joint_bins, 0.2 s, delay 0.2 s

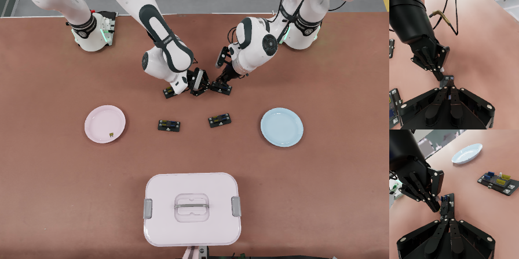R joints 56 36 5 -116 120 154 -116, 284 76 22, -5 75 -65, 86 -30 -42, 1. L joints -34 16 -21 -144 -69 163 122, 257 114 46, -17 -43 -89, -94 34 1, 3. Camera 869 28 1034, -35 -3 -94, -1 100 -2

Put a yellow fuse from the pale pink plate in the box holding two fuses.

128 128 128 128 128 128 128 1 128 128 128 128 128 128 128 0
